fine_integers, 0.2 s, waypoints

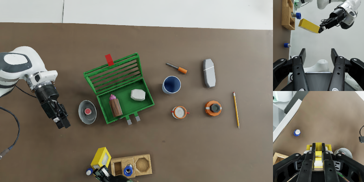R 252 120 201, 11 66 -74, 80 38 46, 15. L 419 255 194, -84 -54 1, 1 0 100, 60. Camera 449 0 875, 16 -2 -99, 2 -100 2
25166,11977,20096,-12859,-24134,-9960,1473,41899,25519,19387,14178,-7732,-7842,5954

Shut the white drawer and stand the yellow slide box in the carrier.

23216,8944,20496,-14262,-19844,-9282,0,41890,25567,19459,14219,-7832,-7804,6031
